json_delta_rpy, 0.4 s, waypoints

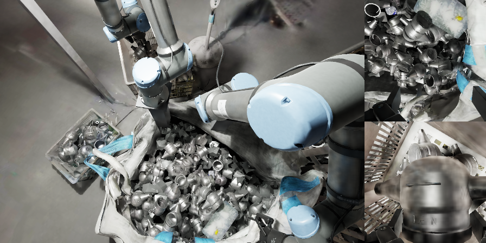R -347 -356 579, 15 8 -99, -56 -81 -15, 81. L 542 309 728, 1 -43 -90, 100 1 0, 88. Camera 368 6 1542, -28 -5 -96, -16 99 0

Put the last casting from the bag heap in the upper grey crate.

{"right": {"position": {"x": -3.2, "y": 2.3, "z": -117.1}, "rotation": {"roll": 0.2, "pitch": 0.1, "yaw": -0.1}, "grip": 0.46}, "left": {"position": {"x": -0.2, "y": -0.2, "z": 0.0}, "rotation": {"roll": 0.1, "pitch": 0.0, "yaw": 0.0}}}
